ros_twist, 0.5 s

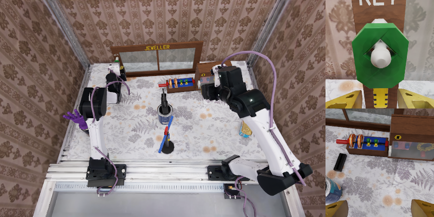R 286 -199 339, 74 17 -65, 22 -98 0, 55. L 611 304 119, 100 5 -4, 5 -100 1, 30. Camera -172 -22 947, 50 4 -86, 2 -100 -4

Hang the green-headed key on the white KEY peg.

right_twist: {linear: {x: 0.000, y: 0.000, z: 0.000}, angular: {x: 0.00, y: 0.00, z: 0.00}}
right_gripper: {position: 0.056}
left_twist: {linear: {x: -0.079, y: -0.004, z: 0.001}, angular: {x: 0.00, y: 0.01, z: -0.01}}
left_gripper: {position: 0.031}
